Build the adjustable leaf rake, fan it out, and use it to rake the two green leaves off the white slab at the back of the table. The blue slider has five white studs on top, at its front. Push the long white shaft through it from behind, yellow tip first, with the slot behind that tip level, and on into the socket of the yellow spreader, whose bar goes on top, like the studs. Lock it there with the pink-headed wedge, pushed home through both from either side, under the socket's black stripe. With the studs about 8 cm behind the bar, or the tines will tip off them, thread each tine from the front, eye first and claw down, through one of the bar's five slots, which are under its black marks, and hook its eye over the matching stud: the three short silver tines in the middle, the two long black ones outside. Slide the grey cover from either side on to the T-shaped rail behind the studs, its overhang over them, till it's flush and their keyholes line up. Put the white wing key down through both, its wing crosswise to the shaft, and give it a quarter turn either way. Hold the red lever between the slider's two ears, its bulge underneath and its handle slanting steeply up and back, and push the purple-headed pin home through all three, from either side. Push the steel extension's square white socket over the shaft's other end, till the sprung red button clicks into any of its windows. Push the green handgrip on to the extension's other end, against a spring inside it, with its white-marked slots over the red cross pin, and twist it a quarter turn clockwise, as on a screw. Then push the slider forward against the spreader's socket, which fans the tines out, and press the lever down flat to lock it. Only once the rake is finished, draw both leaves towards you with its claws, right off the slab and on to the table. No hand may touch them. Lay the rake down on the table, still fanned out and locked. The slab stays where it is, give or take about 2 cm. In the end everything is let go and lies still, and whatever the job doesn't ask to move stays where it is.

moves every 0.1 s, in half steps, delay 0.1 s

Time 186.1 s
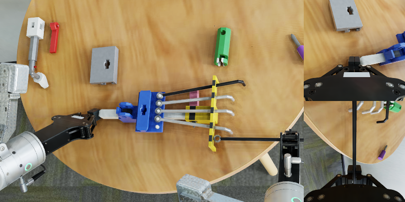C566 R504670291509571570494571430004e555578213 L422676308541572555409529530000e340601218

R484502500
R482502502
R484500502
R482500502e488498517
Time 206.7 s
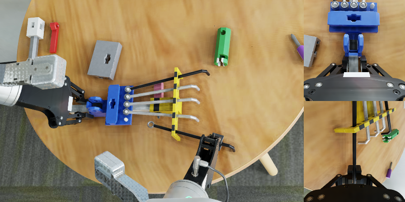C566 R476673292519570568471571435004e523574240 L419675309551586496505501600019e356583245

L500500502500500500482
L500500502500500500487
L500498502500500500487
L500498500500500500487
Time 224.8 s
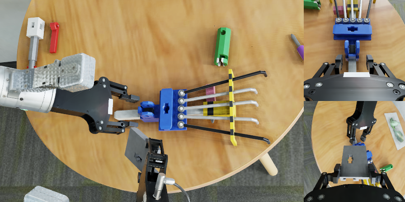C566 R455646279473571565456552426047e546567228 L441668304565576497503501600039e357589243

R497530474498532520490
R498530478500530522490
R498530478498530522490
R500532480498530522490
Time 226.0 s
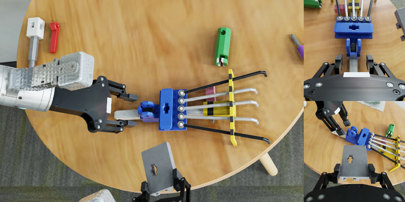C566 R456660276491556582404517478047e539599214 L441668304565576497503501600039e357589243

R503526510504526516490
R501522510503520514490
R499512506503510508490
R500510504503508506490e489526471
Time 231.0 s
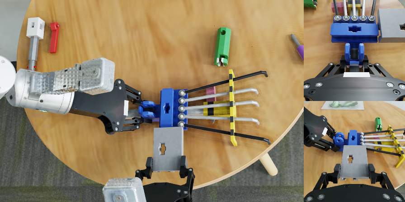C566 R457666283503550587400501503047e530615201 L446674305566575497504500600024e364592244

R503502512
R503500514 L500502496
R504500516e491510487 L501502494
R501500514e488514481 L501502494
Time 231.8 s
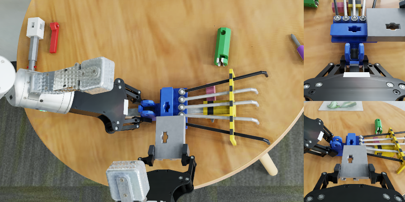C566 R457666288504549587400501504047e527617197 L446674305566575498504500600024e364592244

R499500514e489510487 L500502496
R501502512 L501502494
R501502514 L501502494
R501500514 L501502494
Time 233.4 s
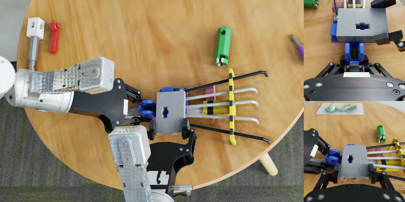C566 R458666298504549587400501503047e522620197 L446674305566575498504500600024e364592244

R501500514 L502502496
R501500508 L502502496
L502502496
L502502496
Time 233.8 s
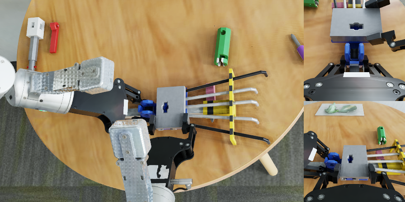C566 R458666300504549587400501504047e522620198 L446674305566575498504500600024e364592244

L502502496
L502502496
L502502496
L502502496
L502502496
R500502502 L502502496
R500500504 L502502496
R500500504 L502502496
L502502496
L502502496
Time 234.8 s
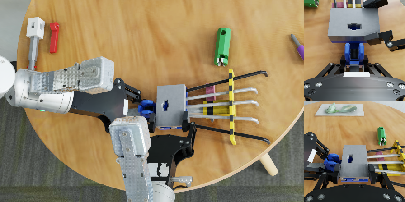C566 R458666301504550587400501504047e521619198 L446674305566575498504500600024e364592244

L502502496
L502502496
L502502496
L502502496
L502502496
R500500500500502500514 L502502496498502502514
R500500500500502500507 L502502496498502502512
R500500500500500500505 L500502496500502500511
hold
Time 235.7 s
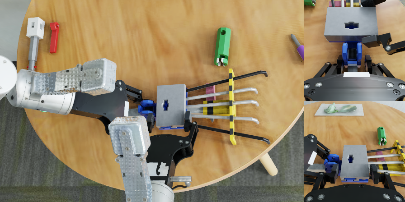C566 R458666301504550587400501504054e521620198 L446675304565576496505501600035e364591244

R501494492 L482472502
R500488482 L466448503
R501490486 L473456509
R499480470 L479466510513504505500
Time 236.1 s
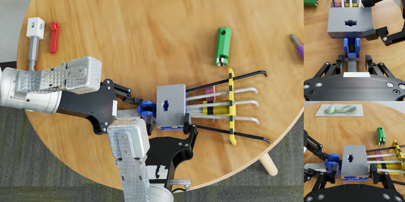C566 R457664299504550587400501504053e522620196 L441669305565576497504501600035e358589243

R501466454 L473468511521508510500
R496476464e505508465 L464466518527512513500
R499492486e495510472 L465472516530514515500
R500502496 L467474515530516515500
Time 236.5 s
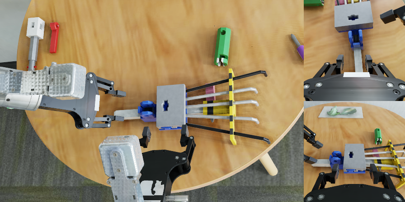C566 R458661293504550587400502504053e524620193 L434665307558581506512484598035e351585242

L467476515528516517500
L468480517528516519488
L468482517528518519488
L467484515526518522491
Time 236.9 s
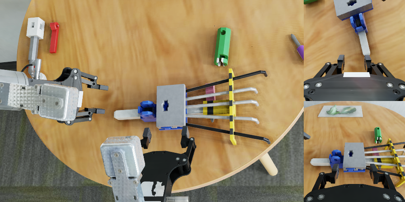C566 R458660293504550587400501504053e523621192 L427662310548587516527468591026e346580241

Re492506485 L467486515524518522500
Re490508483 L467488515522518522500
L466490518522518524500
L468488517523518526500
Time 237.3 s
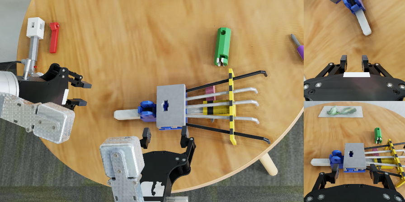C566 R458660293504550587400501504053e522622190 L419661313535590525545460580024e343576241

L467490515521518526500
L465490516517518526500
L463492516517518526500
L465490516515520529500
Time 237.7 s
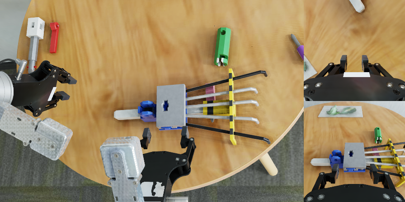C566 R458660293504550587400501504053e521622189 L412660316521591534562460568024e342572242

Re493506489 L465492514513520529500
Re493506487 L470492517513520529500e507494505
L469496515511518531500e509496507
L471502513509518529500
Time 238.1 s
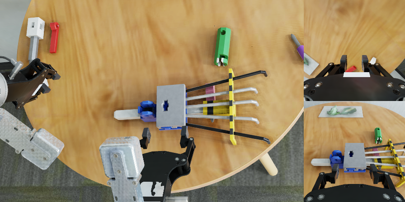C566 R458660293504550587400501504053e521622188 L404659319506591540578470555024e343570244

L469502513507520529500
L467504515507516529500
L475502515505514526500
L481504510502512520500
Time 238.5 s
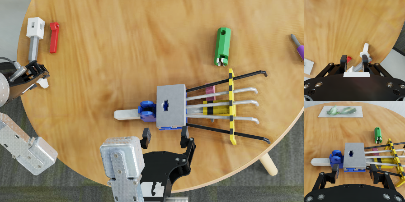C566 R458660293504550587400501504053e520623188 L398661321493589544589485544024e346568246

L489498509503506512500
Re493504489 L491498507503504510500
Re493504487 L491498507501506510500
L487500507501506512500
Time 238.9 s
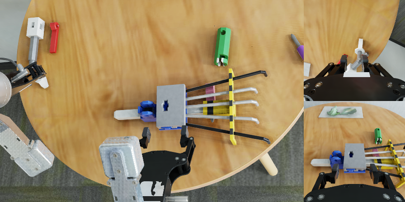C566 R457660293504550587400501504053e520623187 L396661322488588545592492540024e348568247

L485500510501506514500
L489500507501508514500
L493498507501506508500
L496496504
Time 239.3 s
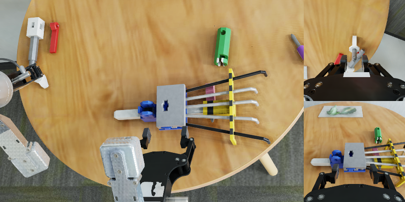C566 R458660293504550587400501504053e519623187 L393662323483587546593500535024e349567248

L501496506e505490506
L502496504e505490506
L502494504
L502494504
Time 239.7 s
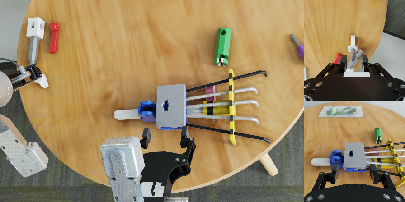C566 R458660293504550587400501504053e519623187 L392662324482587546594500535024e350567248

L502496504
L502496502
L502496502
L502496502
L502496502
L502496502
L502496502
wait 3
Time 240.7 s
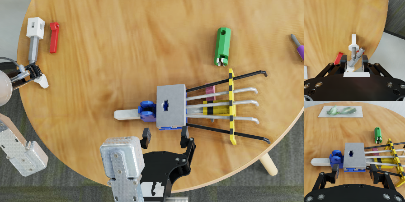C566 R458660293504550587400501504053e519623187 L393662324483587547594500535024e350567248

hold
L499512506
L497522508
L497526506
L496520504
L497516506
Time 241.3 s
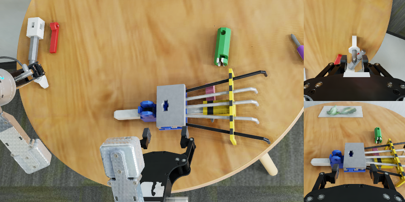C566 R458660293504550587400501504053e519623187 L392665326483587547593499536024e351568249

L497516506
L496516504
L498514504
L498512504
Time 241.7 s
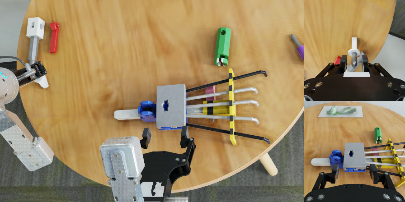C566 R458660293504550587400501504053e519623187 L392667327483587547593499536024e352569249

L498512504
L498508500500500502476
L500506498500500502476
L500504498500500500486
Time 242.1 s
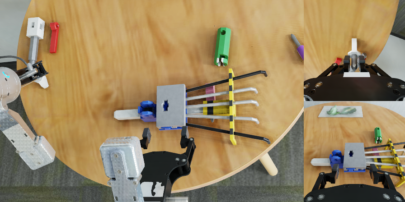C566 R458660293504550587400501504053e519623187 L392668327482586547593500536009e353570249

L500504498500500500492
L500504498500500500492
L500504498500500500492
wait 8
R520494498502486502500 L500474498
R540490496502472502500 L502442496500500496492
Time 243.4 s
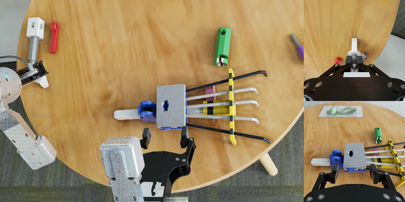C566 R457660293499549587400499499053e523622186 L392668327482587547593500536009e352569249

R546494497502482498500 L502448504
R544490500504480498500 L514468499503498486492
R542486498506468501500 L527482485503496474492
R558484500508466499470 L533482485505494465492
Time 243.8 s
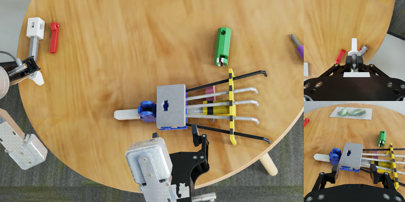C566 R464658292481547586402498479053e538614184 L395660326491587548592489537009e347566247

R552484499508468499470 L534488481502494464492
R540484500508468499480 L534490479498494464492
R534486501510468499495 L532490479498494464492
R526486503512468499500 L532488481498496464492
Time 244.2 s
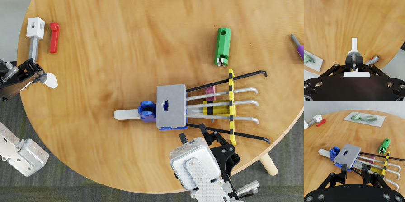C566 R470655291459541581410499456024e551604182 L402658322512587548585466541009e340567242

R520490504512468499500 L532490479494496464492
R515490505512468501500 L532490481492494465492
R515490505512468501500 L532490481492494465492
R515490505514468503500 L532490481490496465492
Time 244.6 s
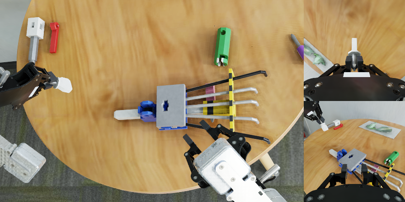C566 R471652290439534572424502435024e556598184 L410656317532583545572447546009e335569237

R515488507516470502500 L532490481488496465492
R515490507516472502500 L530490483488496465492
R511488505517470504500 L528490483487496467492
R501490506517470506500 L528492483485496467492
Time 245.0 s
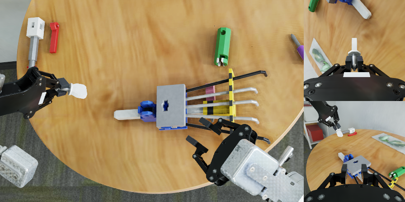C566 R472649290422523559441508419024e555597188 L417654313552576538556436553009e333571234

R495490509517472506500 L530490483485498467492
R485488508519472506500 L528492483483498470492
R479486510519472506500 L528490483481498470492
R467488511519474508500 L532490483479500470492
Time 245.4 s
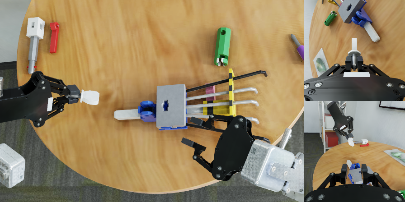C566 R469646290410513542460516410024e550601195 L424652308568567530540432562009e333574233

R461486512521474510500 L532492483479502470492
R457486510521474512500 L533492485479502472492e516528502
R457486512519474512500 L530492483477502472492
R473492511511486507500 L532490483475504472492
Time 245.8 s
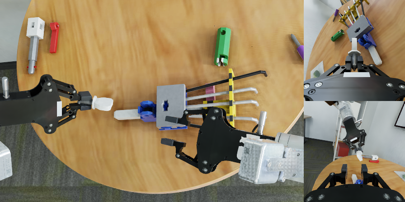C566 R460644290403500524477527407024e541605204 L431650304582554518526436572009e336578234

R491498511 L530492483475506474492
R502500504 L533492485474506477492
L532494483474506477492
L532492483474508478492
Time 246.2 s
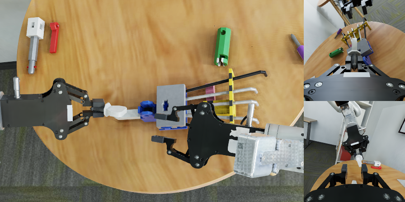C566 R459643291403499523477528407024e537606208 L438647300591541505519447582009e342583237

L532494483472510481492
L520496494485504487492
L516498494487504489492
L517494490483506488492
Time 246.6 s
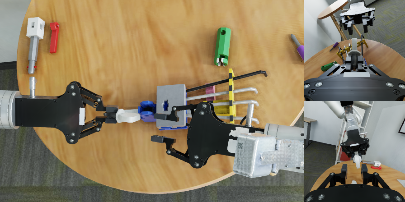C566 R459643291403499523477528407024e537606208 L442646297595530495518458589009e349587239

L523494490483508490492
L512498497491504495492
L508498499493502495492
L510496495491504493492
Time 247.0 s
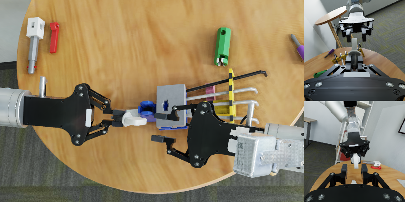C566 R459643291403499523477528407024e537606208 L446646295596524489520465592009e355590241

L513496493489506493492
L514494495489506493492
L514496497489504493492
L510498499494502497492
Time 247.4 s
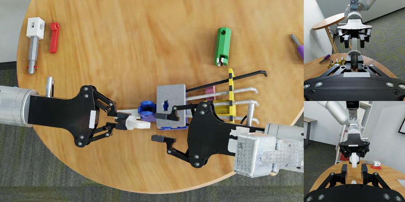C566 R459643291403499523477528407024e537606208 L448645293597518483522471593009e360592242

hold
hold
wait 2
R488500503
R479500506500500498500
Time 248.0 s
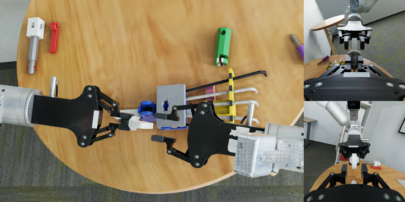C566 R459643292403499524477529407024e537606208 L449645293597518482522472593009e361593242

R474500505
R480498502500500498500
R482500502
R484500502
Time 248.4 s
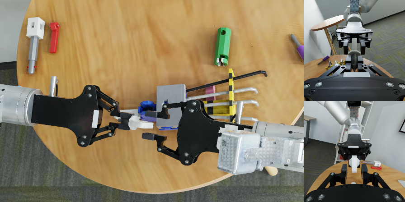C566 R455643292403501524477529407024e536606209 L449645293597518482522472593009e361593242

R484500504
R484500504
R488500503
R488502501
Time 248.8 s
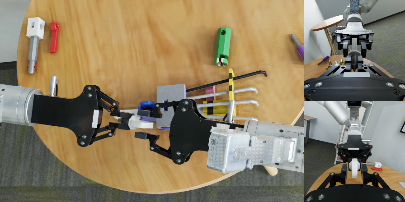C566 R452643293403500524477529407024e536606210 L449645293597518482522472593009e361593242

R492502501500500500477
R496500500500500500477
R498500500500500500487
R498500500500500500494
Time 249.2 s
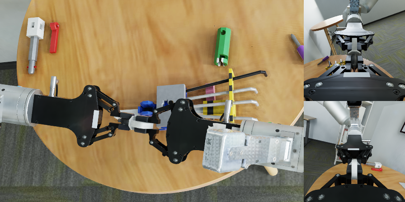C566 R452643293403500524477529407007e535606210 L449645293597518482522472593009e361593242

R498500500500500500493
R498500500498500500493
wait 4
L500500500500500498514
L498500500500500500514
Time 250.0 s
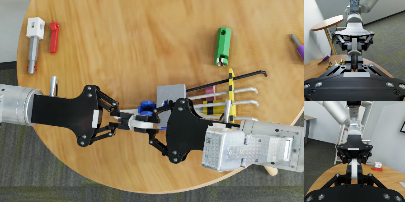C566 R452643293403501524477529407008e535606210 L449644293597517482522472593010e361593242

L498500498500500500512
L496502498
L468498503
L440492508
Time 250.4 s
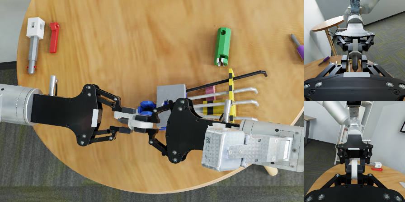C566 R452643293403501524477528407008e536606209 L447644293597517482522472593021e360593242

R502504502491506493493 L438512518495494511500
R503506506482512486493 L454530523492490521500
R507504505478516482493 L470546519491488527507e477472506
R507504505476518482493 L476552519489488529507
